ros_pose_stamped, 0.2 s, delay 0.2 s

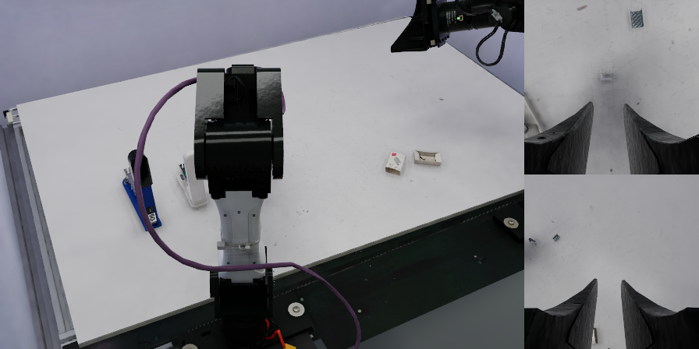R 354 -188 213, 72 59 -36, 52 -81 -27, 25. L 319 165 56, 62 -28 -73, -41 -91 0, 30. Camera -425 479 755, 67 -31 -67, -42 -91 0
right_pose: {position: {x: 0.3543, y: -0.1885, z: 0.2126}, orientation: {x: -0.809, y: -0.161, z: -0.500, w: 0.263}}
right_gripper: {position: 0.0254}
left_pose: {position: {x: 0.3189, y: 0.1653, z: 0.0560}, orientation: {x: 0.910, y: -0.195, z: 0.358, w: 0.077}}
left_gripper: {position: 0.0296}

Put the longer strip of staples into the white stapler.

right_pose: {position: {x: 0.3543, y: -0.1887, z: 0.2123}, orientation: {x: -0.810, y: -0.161, z: -0.500, w: 0.263}}
right_gripper: {position: 0.0256}
left_pose: {position: {x: 0.3482, y: 0.1530, z: 0.0868}, orientation: {x: 0.782, y: -0.168, z: 0.586, w: 0.127}}
left_gripper: {position: 0.0302}
